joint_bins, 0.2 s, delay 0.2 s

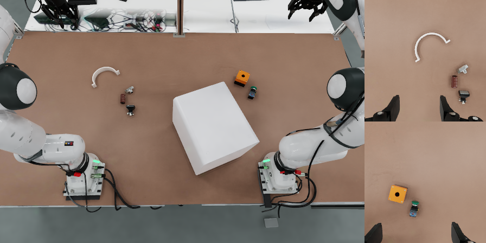R joints 0 0 -1 -87 0 91 10, 569 -535 486, 5 -2 -100, -17 -99 1, 90. L joints 3 -2 -7 -92 3 89 -7, 538 511 466, -3 4 -100, 7 -100 -4, 56. Camera -220 21 1130, 40 -2 -92, -1 -100 2

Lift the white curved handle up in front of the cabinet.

128 128 128 128 128 128 128 255 129 119 131 103 126 150 135 156
